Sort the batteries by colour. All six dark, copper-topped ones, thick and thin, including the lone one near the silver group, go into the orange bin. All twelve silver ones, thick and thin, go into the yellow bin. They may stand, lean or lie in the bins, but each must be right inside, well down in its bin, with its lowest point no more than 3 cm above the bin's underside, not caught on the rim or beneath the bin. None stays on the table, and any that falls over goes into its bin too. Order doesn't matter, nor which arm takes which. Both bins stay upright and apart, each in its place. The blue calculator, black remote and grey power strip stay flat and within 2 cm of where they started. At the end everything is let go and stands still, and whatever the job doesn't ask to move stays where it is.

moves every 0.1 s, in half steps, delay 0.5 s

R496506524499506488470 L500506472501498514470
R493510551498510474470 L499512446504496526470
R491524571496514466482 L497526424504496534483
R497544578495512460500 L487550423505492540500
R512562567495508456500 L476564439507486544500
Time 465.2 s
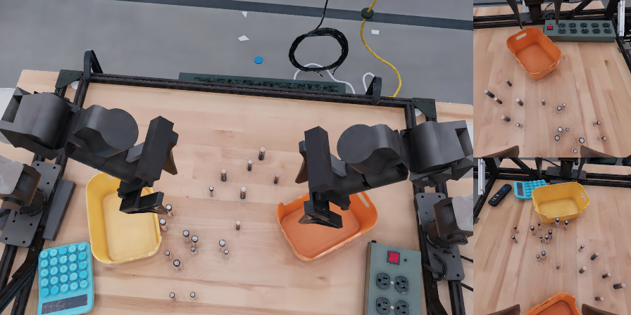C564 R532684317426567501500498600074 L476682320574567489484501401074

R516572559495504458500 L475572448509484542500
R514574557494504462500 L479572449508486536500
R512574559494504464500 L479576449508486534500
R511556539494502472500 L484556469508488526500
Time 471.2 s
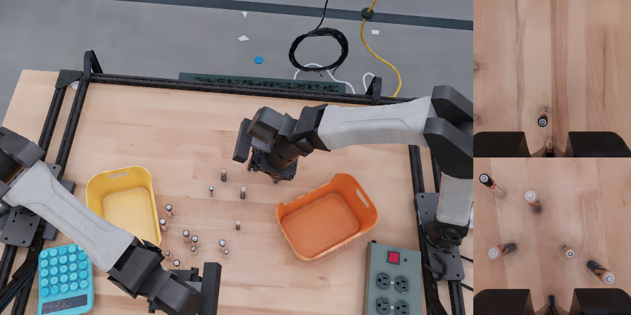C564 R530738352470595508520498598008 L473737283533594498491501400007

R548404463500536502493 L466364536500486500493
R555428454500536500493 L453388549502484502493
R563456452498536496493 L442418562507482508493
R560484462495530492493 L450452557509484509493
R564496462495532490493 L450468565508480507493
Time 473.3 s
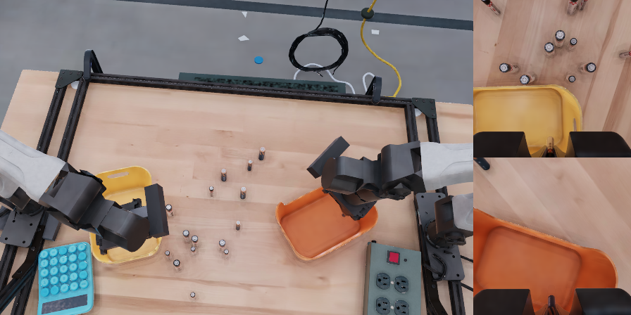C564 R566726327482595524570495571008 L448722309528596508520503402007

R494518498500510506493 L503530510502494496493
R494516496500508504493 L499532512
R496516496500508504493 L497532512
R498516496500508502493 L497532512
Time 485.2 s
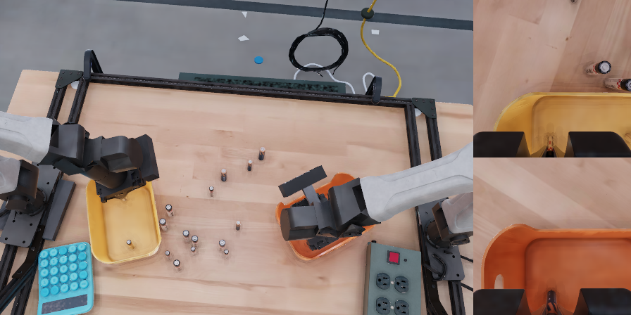C564 R547734315488594531589497546011 L442734338532594508525500403007

R478418531 L519406479500518500500
R461404549 L532386466500524500500
R458422567 L533404450500530504500
R465446572499496492500 L526428444501530510500
R474472564499494488500 L516454445501528516500
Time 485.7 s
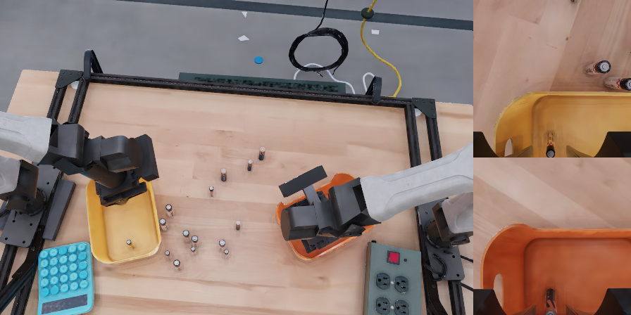C564 R547733315488594531589496546035 L441732338532594508525500403040

R474492562497492484500 L522470442501528516500
R470500562497492486500 L532472438501528512500
R464500562495492488500 L540476435501528508500
R458506565495492490500 L546486433500530506500
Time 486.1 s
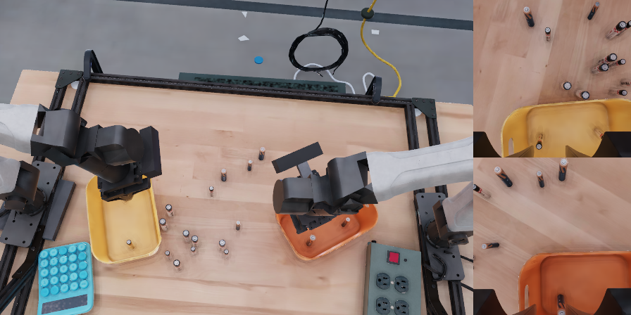C564 R539718322483593532590502544035 L450715333540592505514499401038

R456512565495492492500 L550496433500530506500
R456518565495492492500 L554502430502532506500
R456526565495492492500 L556516430502532504500
R454532565496492494500 L556524432500532502500
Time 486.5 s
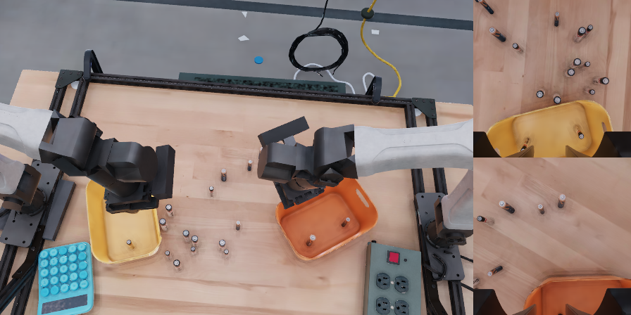C564 R533715333485593532590499543035 L456710324536593500498500400038

R456538563496492494500 L558532434500532500500
R458550561496492496500 L554548440498530498500
R458558557496492496500 L551558445498528496500
R459560553496494498500 L543562453498526496500
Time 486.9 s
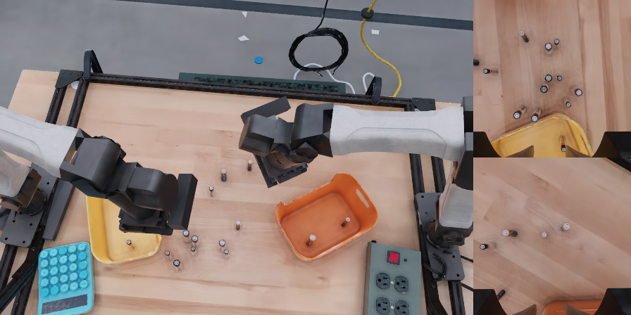C564 R526715344486594532590498544035 L464710314533594495483500401038

R466546538496494500500 L532546466498520496500
R474544528498494502500 L519546477498514496500
R481540519498494502500 L509546485500510498500
R483544515 L501550488500508500500
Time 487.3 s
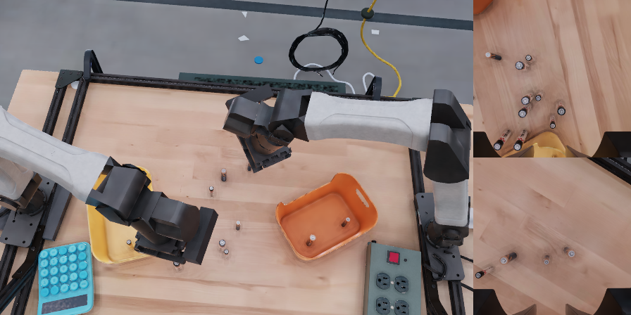C564 R520720353488594532590496544035 L470716306530595490468500405038

R491552515 L499548488500506502500
R499556512496498494500 L499542490
R503554512494498494500 L501536490
R503550512494498494500 L501534490
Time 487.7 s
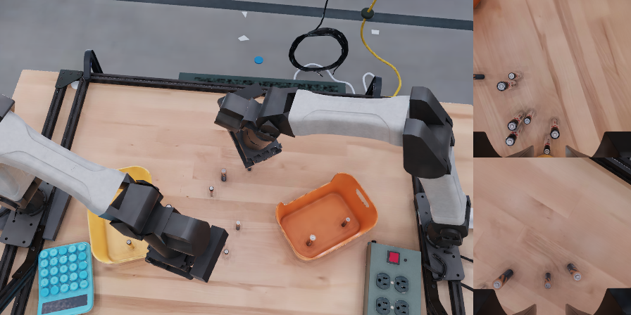C564 R516726358488594531589496545035 L475723302531594487461500408038

R503546510496498494500 L499534490
R501546510496498494500 L497534492
R503546508496498494500 L495534492
R505542508496498494500 L495528492
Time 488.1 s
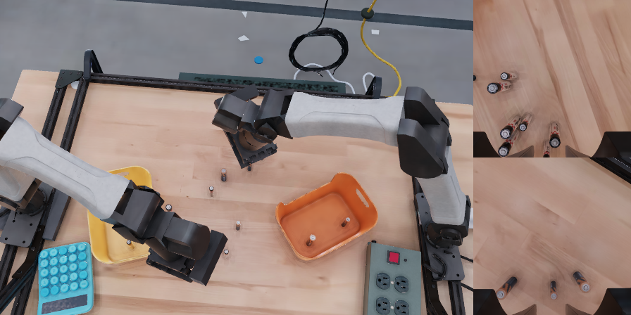C564 R514729359486594532589498546035 L474728302531594486459500409038

R507538508496498494500 L495522492
R507532508496498494500 L497516492
R508532507496498494500 L495516492
R508532505496498494500 L495516492502504504500
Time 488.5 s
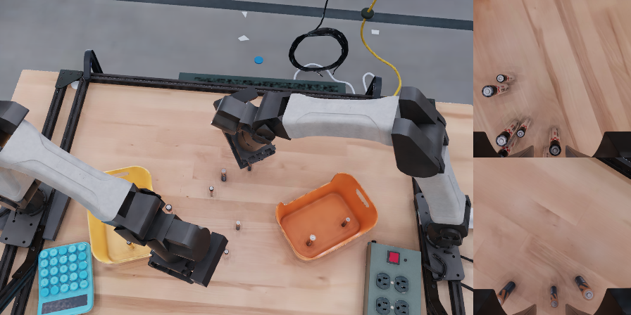C564 R513732360486594532589498546035 L475731302532594486459500409038

R508532505495498492500 L493516492502504504500
R508526505496498494500 L494514494
R506516502496498496500 L496508496
hold
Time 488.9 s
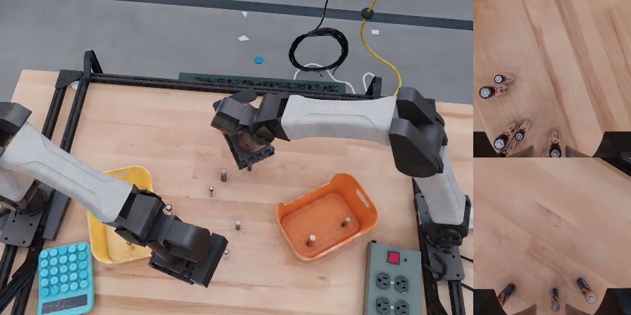C564 R513733360485594532589498546035 L475732302532594486459500409038

R496496498
R496496498
R496496500
R496496500
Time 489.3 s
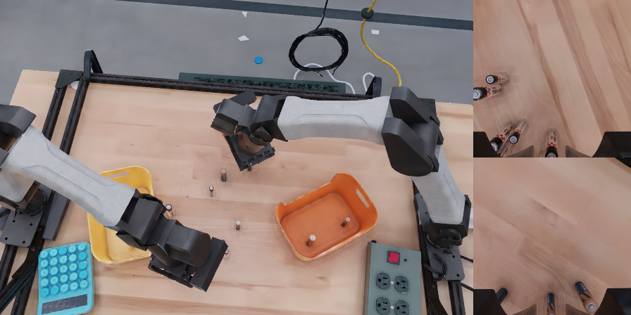C564 R514737361488594531589496546035 L475734301530594486458500409038

R498496500
R498496500
R498496500
R498496500
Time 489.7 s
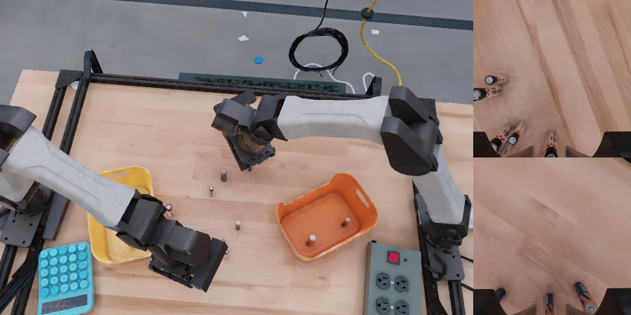C564 R515738361488595529588497547035 L475734301530594486458500409038

R498496500
R498496500
R498496500
R498496500
R498496500
hold
R498496500
hold
R498496500500500500465 L500498500500500500462
R498496500500500500465 L500498500500500500462
R498496500500500500479 L500500500500500500476
R500500500500500500493 L500500500500500500490
R504472498500500498493 L500472500500500500490
R506440496500500498493 L500442500500500500490
R515404483 L500404500
R524378472 L506368498498496496490
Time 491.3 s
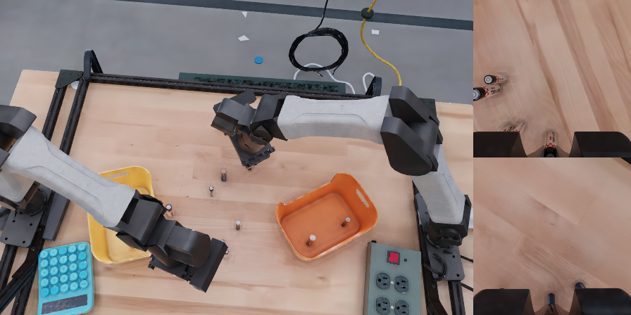C564 R514737361488595530588497547008 L474734301530594486458500409011

R549372449 L488348505498488494490
R560374430 L463348512498478494490
R567404418 L431384522500470500490
R571438419 L414418530500464504490
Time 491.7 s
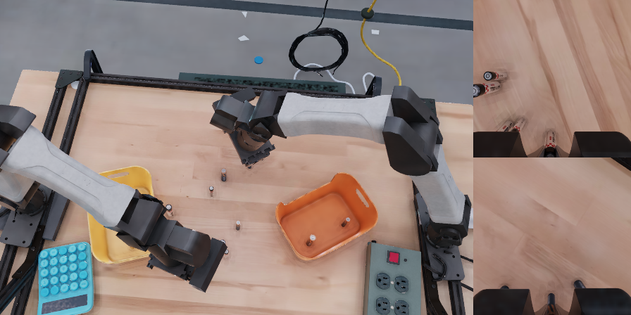C564 R514733361488595529588497547008 L473733301528595487458500409011

R575470425499506492493 L414444532502462504490
R578498429499506490493 L410472534502462504490
R574508429499506492493 L410492534502460504490
R566510432502506496493 L416500533502460502490
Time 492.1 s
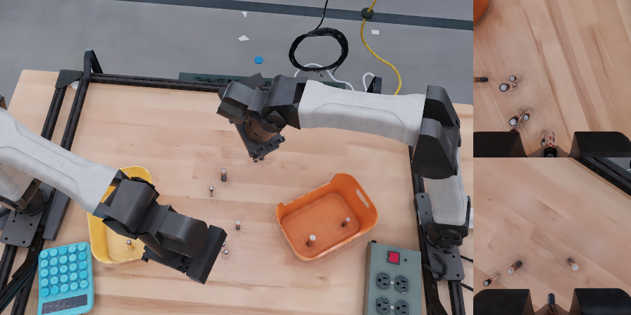C564 R517714355485594530588499548008 L473714300532594486461500408011

R556520436502508498493 L428516529500462500490
R548534441502508500493 L438528526500462498490
R543544447502508502493 L447536521500464496490
R533560458502508504493 L465546514497468492490
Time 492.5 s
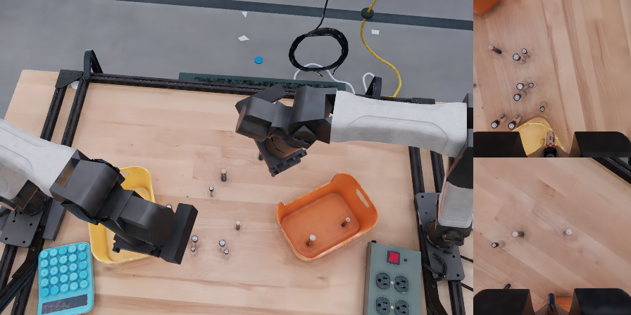C564 R527708342486595529587498549008 L461706303533594491475500403011

R522568467502508506493 L482552507497472488490
R512568475505508508493 L494552504495474486490
R501550486505506510493 L506534500495480486490
R493542492503506512493 L518524495493486484490
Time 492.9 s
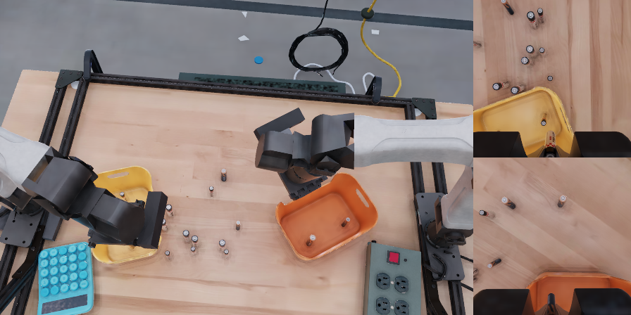C564 R536712331489595529587495549008 L447711308529596498490501400011

R490536499503506512493 L523518490493490482490
R494538502503504510493 L520520493495492484490
R496534502503504508493 L516518495495492488490
R498532500502502506493 L518514495495494490490
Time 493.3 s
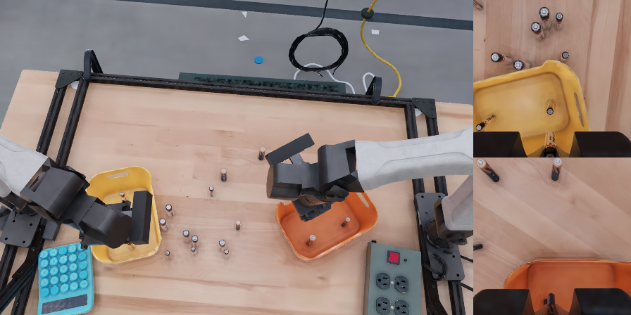C564 R543723325492595529587492549008 L440722311527596504501504400011

R498528500502502504493 L518512495497494490490
R500528502 L514512497497494492490
R504528502 L512512499497494492490
R506532500 L510512499498494494490
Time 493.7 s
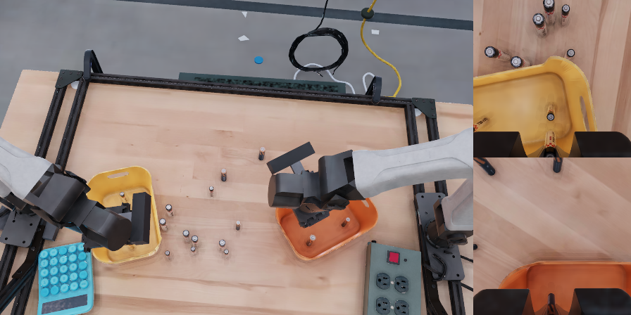C564 R542728324490595529588495548008 L440728311529596504505502400011

R510534499 L510510499498494494490
R510530501 L512506497498494494490
R510524501 L512500497498494494490
R510520501 L512496497500494494490
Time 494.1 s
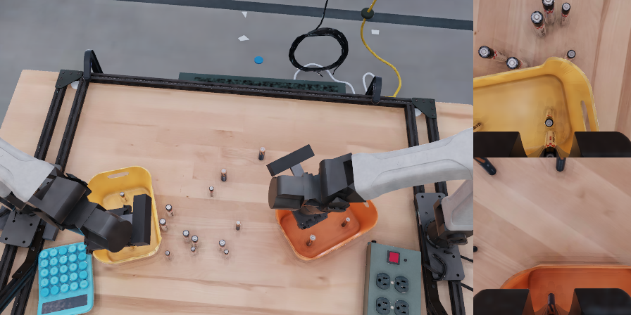C564 R541731324487595529588498548008 L441731310531595503505501400011

R510518499 L510496499500496494490
R510518501 L508496499500496496490
R512518501 L508496499500496496490
R512516499 L508496499
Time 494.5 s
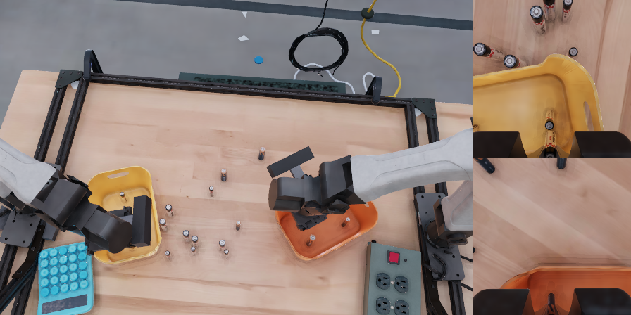C564 R541733324486595529588498548008 L440733310531595503506501400011

R508510499 L506496500
R502504500 L506496500
L504496500
L504496500
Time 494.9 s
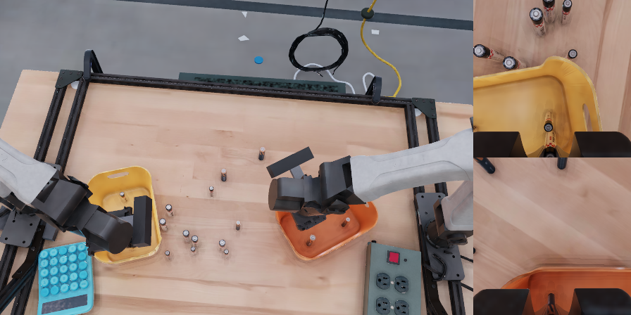C564 R541733324486595529588498547008 L441733310532595503506501400011

L502496500
L502496498
L502496498
L502496498
